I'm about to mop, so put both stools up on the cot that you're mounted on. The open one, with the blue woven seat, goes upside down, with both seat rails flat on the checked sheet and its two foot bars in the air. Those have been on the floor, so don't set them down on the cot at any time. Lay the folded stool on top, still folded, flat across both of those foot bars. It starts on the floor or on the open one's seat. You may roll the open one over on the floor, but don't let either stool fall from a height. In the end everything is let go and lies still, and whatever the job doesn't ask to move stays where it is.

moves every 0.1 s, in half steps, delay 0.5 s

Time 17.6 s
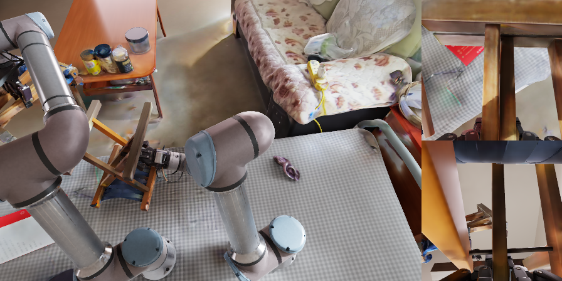C555 R402701378408460499502498400019 L315668412492598483410500543041

hold
hold
hold
hold
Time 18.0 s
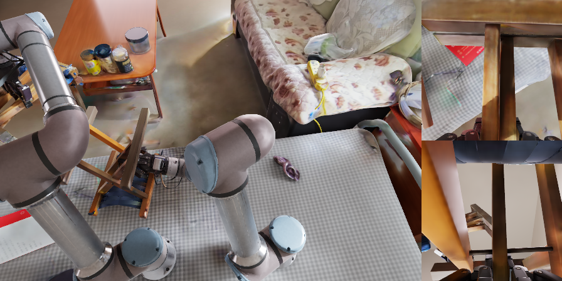C555 R401701372408461498503498400019 L315668412492598483410500543041

hold
R502504502 L512498492498504500490
R500510502 L523496486498508500490
R500526500500502498490 L555492471498518500490
R500542500 L585486454498526500490
R500556500 L620486433500538500490
R500566500501500496490 L649486415500548500490
R500566500 L668490398500558502490
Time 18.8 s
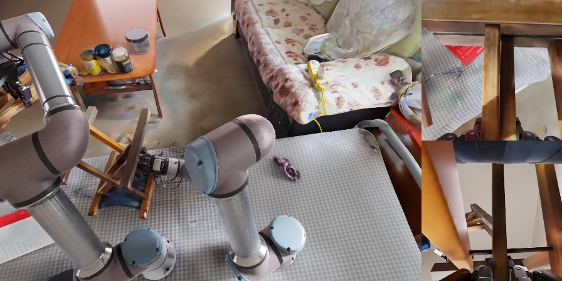C555 R402701372408460498503498400019 L316668411492598482410501543041

R500564498 L679496386500564502490
R500554500 L685502379500568502490
R500544500 L686506375500572502490
R500534500 L682512371500574500490
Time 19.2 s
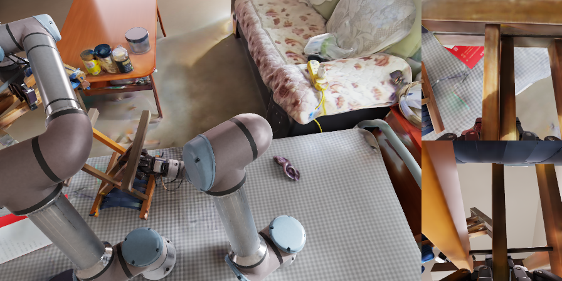C555 R402705372408461499502498400019 L325667407490598482414501552041

R500524500 L680518370500576500490
R500516500 L673524369500578500490
R500510500 L667528367500580502490
R500506502 L656532371500580502490
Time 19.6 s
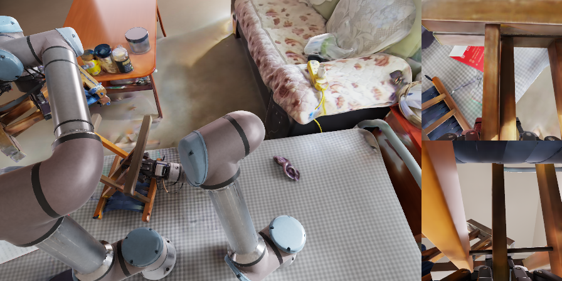C555 R402713372408462499502498400019 L349666392485598486433501574041

R500504502 L645534375500580500490
R500504502500500498518 L623534389500572500490
R500502502500500498518 L604534401500566498490
R500502502500500500518 L577528424500550498490
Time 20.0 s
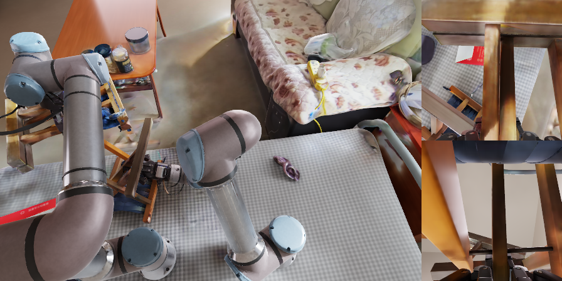C555 R402715371408462499502498400019 L371667377482598491460501592041

R498502500500500500518 L557524442500538498490
R500500500500500500516 L534516462500524500490
L521510478500514500490
L511506486500508500490
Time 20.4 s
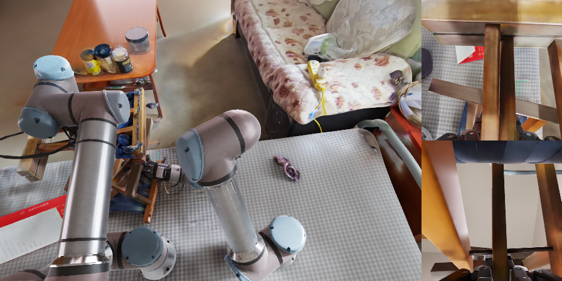C555 R402716371407462499502499400019 L387671362479598498491500600041

L506504493
L503504496
L500504498
hold
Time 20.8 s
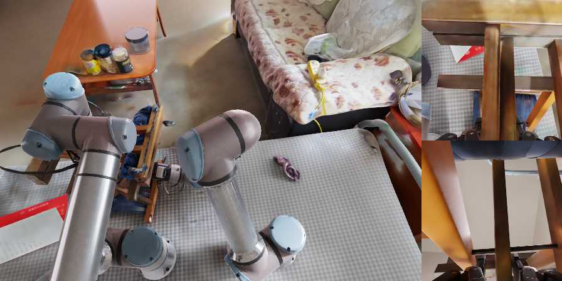C555 R402716372408462499502499400037 L394673356480598501506500600041

hold
hold
hold
hold
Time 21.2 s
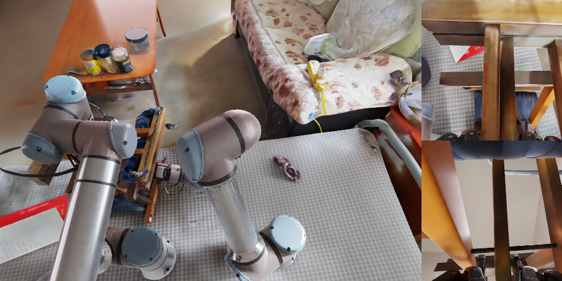C555 R402716371407462499502499400037 L395673355480598501508500600041

hold
R508500502
R516498501
R538494502 L500502498
R559490500 L502504498
R587488504500502498500 L502510498
R607486508500504498500 L502514498
R630484523500512490500 L504522499
R645482539499518484500 L504528499500498500490
R664482557499528475500 L504530499
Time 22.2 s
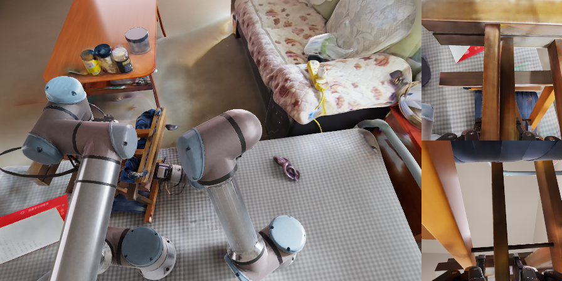C555 R404716372407462499502498400037 L394674355480598501508500600041

R675482569498536469500 L504530499
R673484571497538467500 L502524498
R664486567497540467500 L502520500
R633490550498532473500 L502512500
